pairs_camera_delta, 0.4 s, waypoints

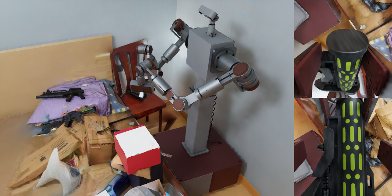R -8 -50 1913, -9 99 8, -98 -10 18, 82. L -23 -12 1878, 9 53 84, -98 -12 17, 43. Camera 1552, 0 -83 -56

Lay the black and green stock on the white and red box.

R: position x=+12 y=-66 z=+51 rotation rx=-0.1 ry=+0.9 rz=+0.5 grip=-6 | L: position x=-15 y=+39 z=-56 rotation rx=+0.1 ry=-0.8 rz=-0.7 grip=-43
